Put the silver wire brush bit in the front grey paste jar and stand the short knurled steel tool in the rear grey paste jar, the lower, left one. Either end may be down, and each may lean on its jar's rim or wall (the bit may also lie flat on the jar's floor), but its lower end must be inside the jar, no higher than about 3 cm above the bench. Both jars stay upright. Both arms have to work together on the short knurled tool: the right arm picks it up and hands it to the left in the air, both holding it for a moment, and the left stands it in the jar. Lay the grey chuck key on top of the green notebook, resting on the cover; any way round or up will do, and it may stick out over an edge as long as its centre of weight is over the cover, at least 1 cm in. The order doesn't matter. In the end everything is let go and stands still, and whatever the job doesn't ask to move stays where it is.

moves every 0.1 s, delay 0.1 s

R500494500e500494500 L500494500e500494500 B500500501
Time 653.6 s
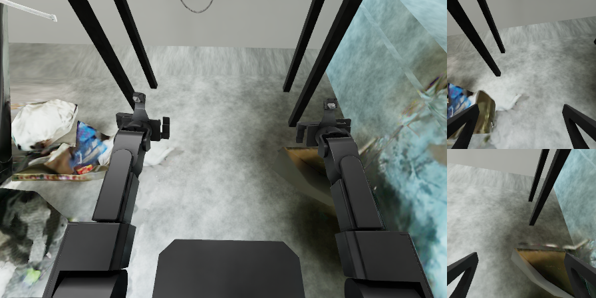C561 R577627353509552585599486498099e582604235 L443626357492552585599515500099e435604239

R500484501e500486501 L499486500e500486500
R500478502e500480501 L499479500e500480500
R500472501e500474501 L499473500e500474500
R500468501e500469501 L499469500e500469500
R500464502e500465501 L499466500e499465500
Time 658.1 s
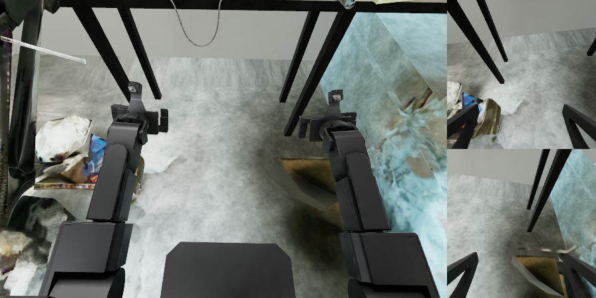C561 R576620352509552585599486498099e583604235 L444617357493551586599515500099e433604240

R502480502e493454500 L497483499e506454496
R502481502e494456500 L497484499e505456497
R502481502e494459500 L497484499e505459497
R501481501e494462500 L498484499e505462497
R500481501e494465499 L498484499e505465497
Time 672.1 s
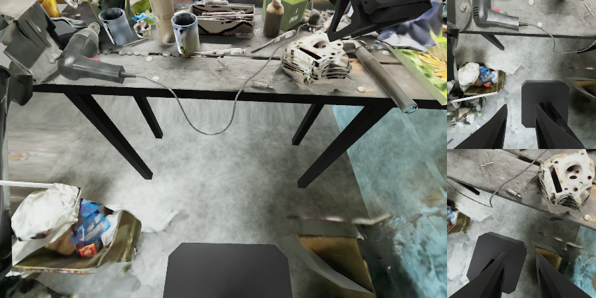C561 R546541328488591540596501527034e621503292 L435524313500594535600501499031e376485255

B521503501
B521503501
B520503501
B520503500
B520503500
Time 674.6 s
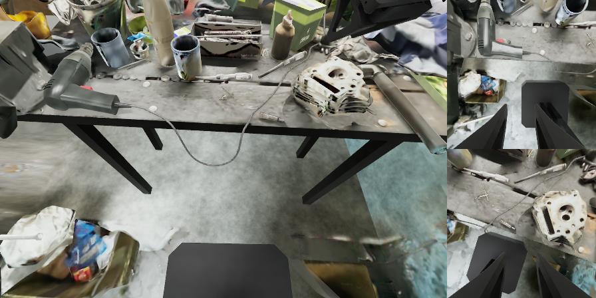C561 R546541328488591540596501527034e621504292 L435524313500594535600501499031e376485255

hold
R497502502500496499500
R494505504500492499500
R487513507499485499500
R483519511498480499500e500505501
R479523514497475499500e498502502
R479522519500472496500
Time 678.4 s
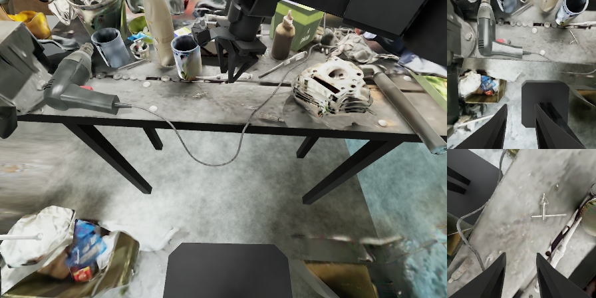C561 R504579349473596488452497587034e574517317 L435524313500594535600501499031e376485255

R473503501
R462505501499501500500
R459510501499502500500
R463514501
R480521501
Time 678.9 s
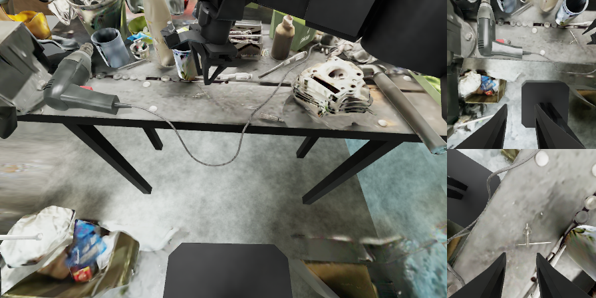C561 R489582350473596488451497587034e562519319 L435524313500594535600501499031e376485255

R490523501
R498521501
R499518500
R498510500
R498505500e496498500
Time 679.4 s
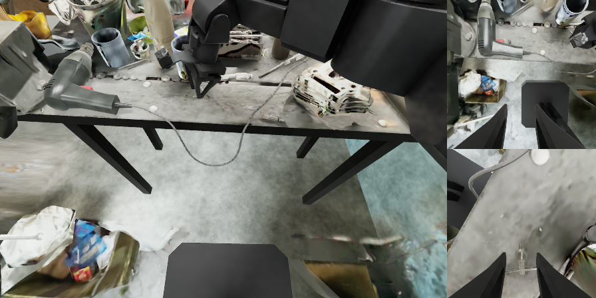C561 R485592349474596488452498588034e555525318 L435524313500594535600501499031e376485255

R499503501
R503503503
R502502503
R501502503
R501503501
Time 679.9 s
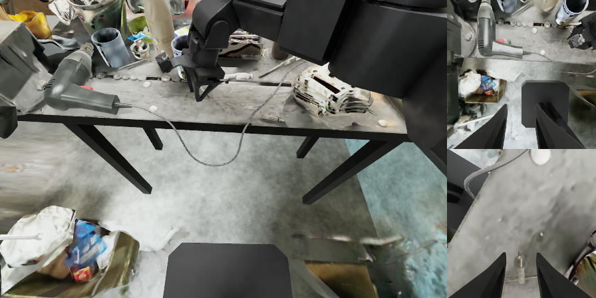C561 R484594349472595487453498588034e554526318 L435524313500594535600501499031e376485255

R501503500
R501503500
hold
R501500501500501499466
R500500500500501499466
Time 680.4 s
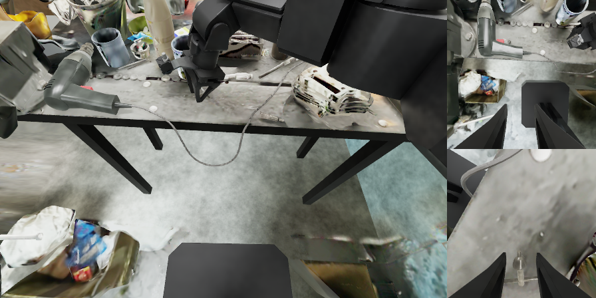C561 R484595350473595488453498588027e554527318 L435524313500594535600501499031e376485255

R500500500500500500480
R500500500500500500486
R501500501500500499486
R501499500500500499486
hold
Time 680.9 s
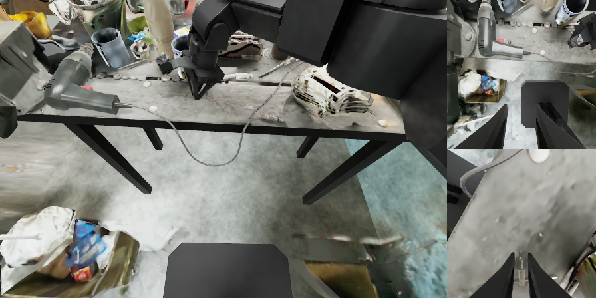C561 R484595350472595488453498588015e554527318 L435524313500594535600501499031e376485255

hold
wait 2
R501492500 L506503501501503499500
R501485500 L512507503501507499500
R502467502 L524515505502514498500
R501447504 L533519508503518496500e503503514
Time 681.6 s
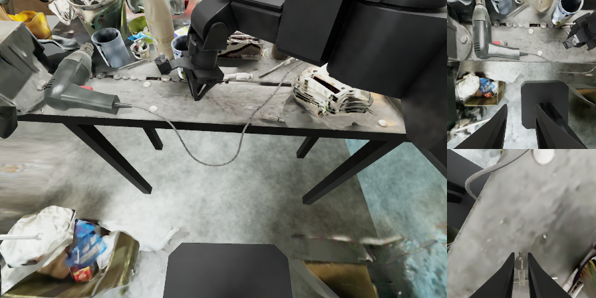C561 R484594348474595485453501588015e555525318 L438526315504593536600499493031e376487257

R516442508504504501490 L545527509503525496500e506505522
R533451509503508501490 L550530512504529497500
R558470504501512500490 L553538511502530496500
R568480501501516500490 L553534512503529495500
R574482497501516500490 L552531515504529495500
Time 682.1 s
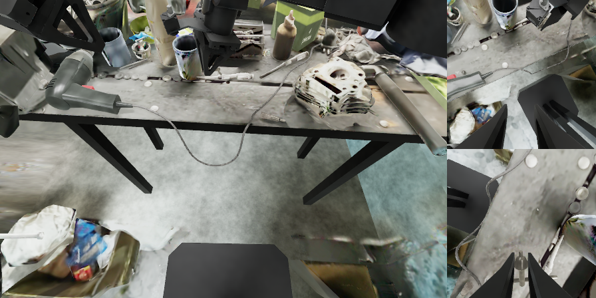C561 R496575350472595490467500594015e571513317 L461541319529589535585493447031e379492269

R572480495502516501490 L551534516503528495500
R569478495502516501490e573495471 L550536517503527495500e523527546
R570478495501516501490e568496466 L550538517503527496500e527531547
R568480497501518503490 L552536518503527494500
R569484496502518502490 L552532520504527494500
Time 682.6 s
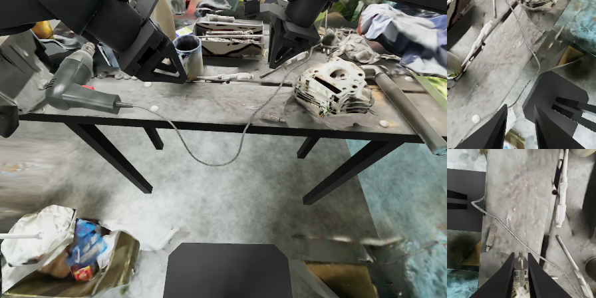C561 R532570348472596500498500600015e605510305 L487558324553583518543492410031e390503289

R570484496502517502490 L550533522504526495500
R570482498502517502490 L549537521503526496500
R571483500502518502490 L545535520502523497500e548530537
R572484501503519501490 L541532521503519497500e548529531
R573487500503519501490 L533522518502514496500
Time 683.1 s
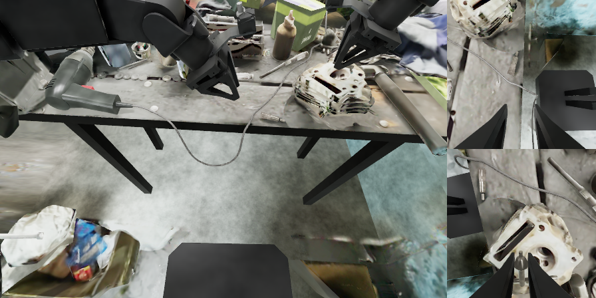C561 R567568346473596507528501596015e627509285 L511573330564577494493497400031e411514307

R573489500503518501490 L525514516502510498500
R574491501503518501490 L519508514503507498500
R577493503503519501490 L516508510501506498500
R579496502503520501490 L511505505500503499500
R579499501502520500490 L507501504
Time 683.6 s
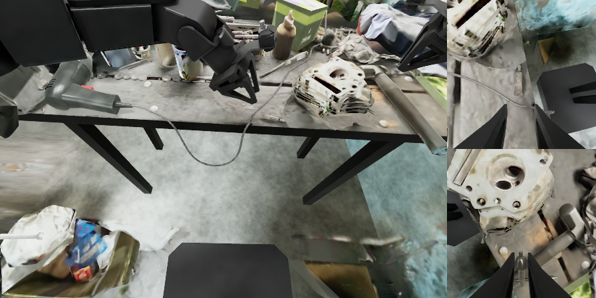C561 R600568344477596515553500585015e639508268 L521580334565575484476500403031e424520314

R580501499501519500490 L504498501
R580503498501519500490 L503498501
R582505497501520500490e507508484 L503498500
R583504496501521500490e505509489 L503498501
R576508496501520501490 L503498500
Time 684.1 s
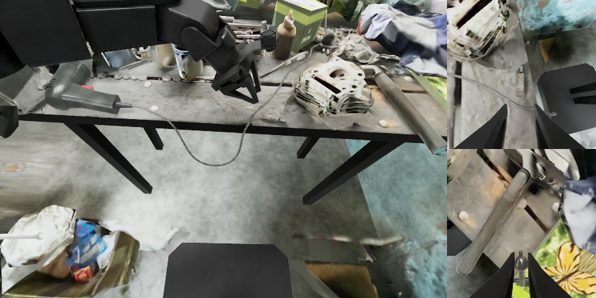C561 R634570343482596522574499567015e642509260 L522580335565574484476500403031e425520314

R572508496501518500490 L503499500
R556515497501514500490 L502500499
R542522499501512500490
R518527501500505500490
R506528502
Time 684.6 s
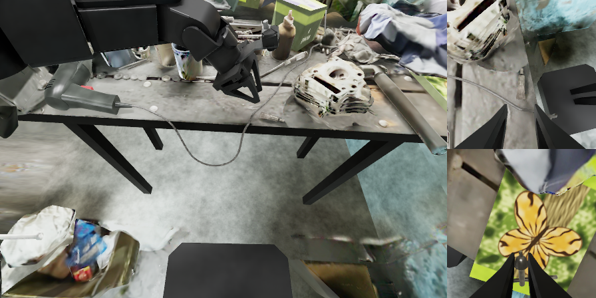C561 R661578341488596526587498549015e642513262 L522580335565574484476500403031e425520315

R502524500
R501521499
R501514500
R501509500
R501503501
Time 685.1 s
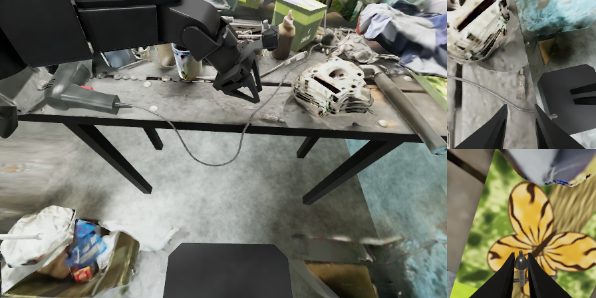C561 R662588341488596526588498548015e641516265 L522580335565574484476500403031e425520315

hold
hold
hold
R501500500500501501519
R500499501500501501519
R499499501500500500517
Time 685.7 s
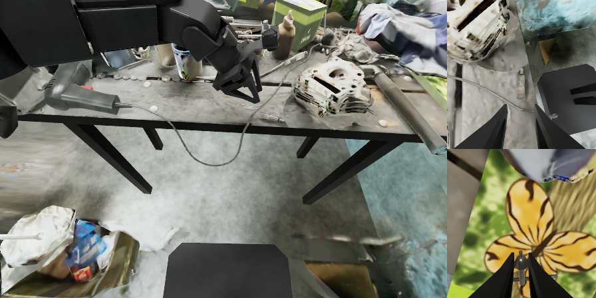C561 R662589341488596526588498548023e640517266 L522580335565574484476501403031e425521315

R498498501
R498499501
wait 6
R500493500 L504504499
R500487500 L507510498
R500471501 L514520495
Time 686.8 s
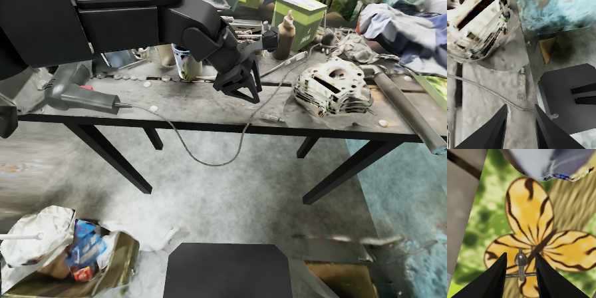C561 R662589341488596524588499548032e640517266 L523581335565575485476501403031e426521315

R501457502 L518528494
R502452504505501501500 L514527494
R506459500504501500500 L508522496
R507473497 L501514500
R504478500 L500511501
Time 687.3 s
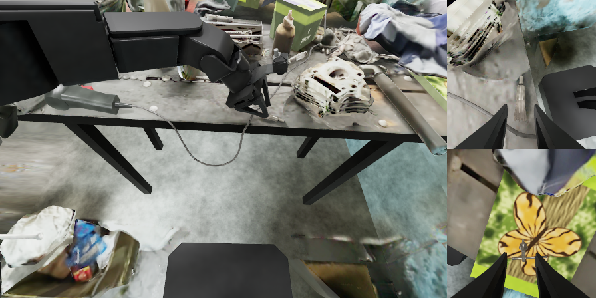C561 R661576342488596524587499548032e641513263 L529591333566574485476501403031e431529316

R504485498 L500509499
R504489498 L500508498
R506491498 L499508497
R506491498 L498509497e500507499
R506491498 L499508498e500507499
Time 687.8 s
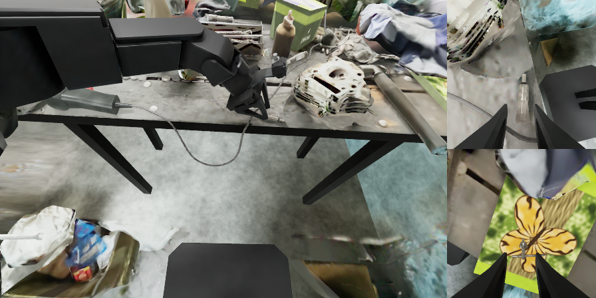C561 R660573342487596525587499549032e641512263 L529594334566574485476502403031e432530316

R505491498 L500506498
R505494498
R503497498
R500498500 L500502500500500500469
L500502500500500500469
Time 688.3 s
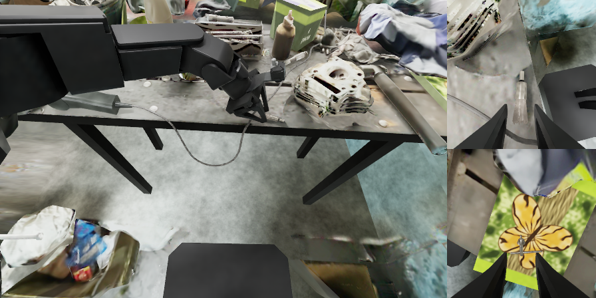C561 R662572342488596526588498548032e642511262 L529595333566574484476501403024e432532316

L500502500500500500483
L500501500500500500487
L499501500500500501487
L499501499500500501487
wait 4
L500494500
L500488499
L500470500
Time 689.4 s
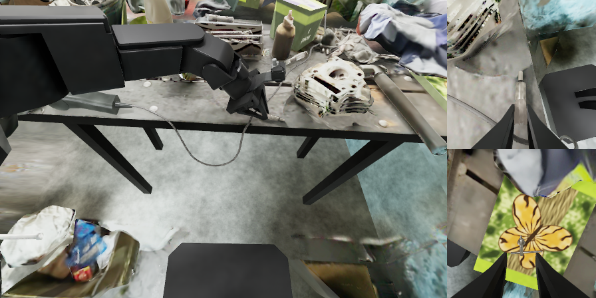C561 R662571342488596526588498548032e642511262 L529595333565574484476501403014e432531316

L499453502
L491443510504501502490
L480443519505500505490
L463451533507499511490
L453459542509499515490e490457496
